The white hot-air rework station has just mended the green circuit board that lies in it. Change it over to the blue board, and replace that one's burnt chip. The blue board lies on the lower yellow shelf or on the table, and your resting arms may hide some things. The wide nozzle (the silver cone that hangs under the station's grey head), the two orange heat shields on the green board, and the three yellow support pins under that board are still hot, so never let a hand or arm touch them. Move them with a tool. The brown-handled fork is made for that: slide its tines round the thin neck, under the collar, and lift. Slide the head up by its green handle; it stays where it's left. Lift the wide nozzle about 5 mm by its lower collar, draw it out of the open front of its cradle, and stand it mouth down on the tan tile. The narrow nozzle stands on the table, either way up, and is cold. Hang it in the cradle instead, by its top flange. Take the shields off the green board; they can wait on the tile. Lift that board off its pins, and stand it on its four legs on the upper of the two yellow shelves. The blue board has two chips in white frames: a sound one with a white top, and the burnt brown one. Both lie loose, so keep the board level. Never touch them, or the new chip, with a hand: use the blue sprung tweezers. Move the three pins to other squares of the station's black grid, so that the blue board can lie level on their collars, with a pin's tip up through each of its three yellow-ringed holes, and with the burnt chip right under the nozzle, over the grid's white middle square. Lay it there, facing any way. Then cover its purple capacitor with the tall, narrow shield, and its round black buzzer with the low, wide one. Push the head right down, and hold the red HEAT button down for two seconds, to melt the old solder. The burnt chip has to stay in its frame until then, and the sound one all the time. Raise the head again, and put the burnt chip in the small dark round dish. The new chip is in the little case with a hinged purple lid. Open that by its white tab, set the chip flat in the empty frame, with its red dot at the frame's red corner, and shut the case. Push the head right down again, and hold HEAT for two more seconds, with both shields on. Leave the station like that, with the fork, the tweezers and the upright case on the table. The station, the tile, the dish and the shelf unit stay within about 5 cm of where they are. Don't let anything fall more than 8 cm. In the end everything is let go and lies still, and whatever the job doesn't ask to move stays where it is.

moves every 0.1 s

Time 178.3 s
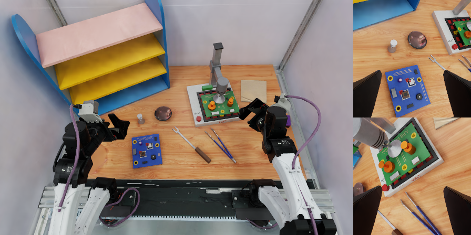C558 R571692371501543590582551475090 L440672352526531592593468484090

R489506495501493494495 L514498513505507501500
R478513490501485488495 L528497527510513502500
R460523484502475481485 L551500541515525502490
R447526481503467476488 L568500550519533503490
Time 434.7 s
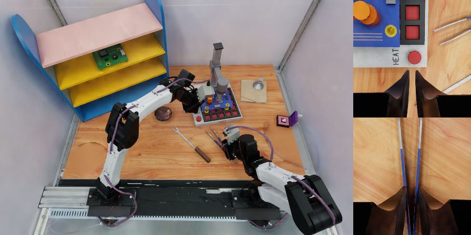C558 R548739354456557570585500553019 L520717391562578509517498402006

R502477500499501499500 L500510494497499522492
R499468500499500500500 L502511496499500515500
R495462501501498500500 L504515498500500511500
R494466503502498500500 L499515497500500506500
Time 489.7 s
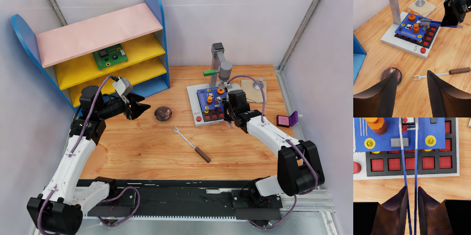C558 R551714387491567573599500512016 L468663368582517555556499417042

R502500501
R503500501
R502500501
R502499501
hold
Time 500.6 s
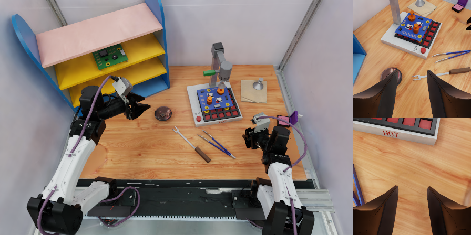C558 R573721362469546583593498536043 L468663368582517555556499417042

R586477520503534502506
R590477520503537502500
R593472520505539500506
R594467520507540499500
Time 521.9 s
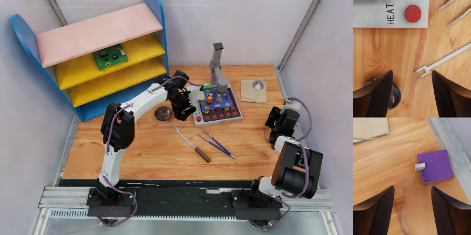C558 R613723382534545582592501461054 L503718387547588507518499402058

L487475497503501496500
L494485497502501498500
L496485497502501498500
L497483498502501497500
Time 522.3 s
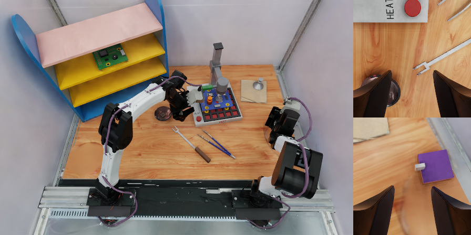C558 R613723382534545582592501461054 L502718387547588507517499402060

L497483498502501497500
L497483498502501497500
L497483498502501497500
L496483498502501497500
L497483498502501497500
L497482499502500497500
L498483500502500498500
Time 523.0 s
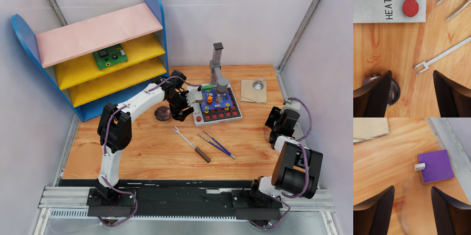C558 R613723382534545582592501461054 L502716386549587508516499401060

L497488500
L497497500
L498502500
L499502500
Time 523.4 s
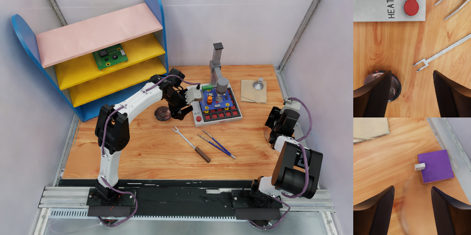C558 R613723382534545582592501461054 L501714386549587508516500401060

L501502501
L501501502
L502501502
L502501502
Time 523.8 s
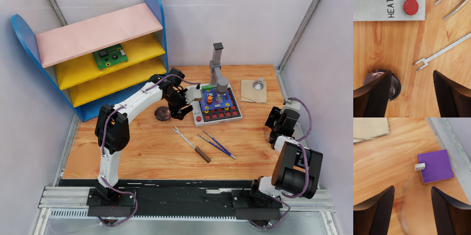C558 R613723382534545582592501461054 L501713386549587508516500401060

L501503501
L501504501
L501504501
L501504501
L501504500
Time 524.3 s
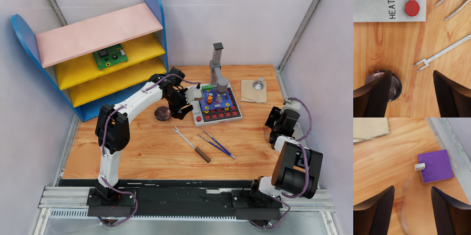C558 R613723382534545582592501461054 L501713386550586508516500401060

L500504500
L500502500
hold
hold
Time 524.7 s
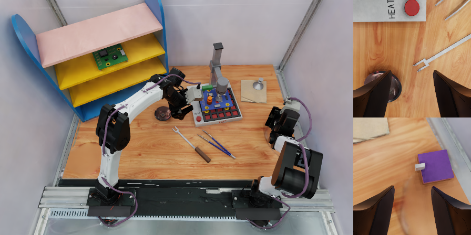C558 R613723382534545582592501461054 L501714386549587508516500401060

hold
hold
hold
hold
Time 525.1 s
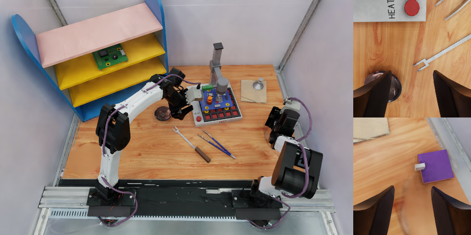C558 R613723382534545582592501461054 L501714386549587508516500401060

hold
hold
hold
hold
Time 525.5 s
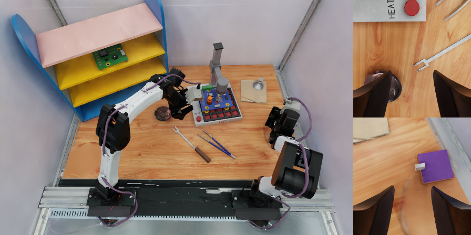C558 R613723382534545582592501461054 L501714386549587508516500401060

done
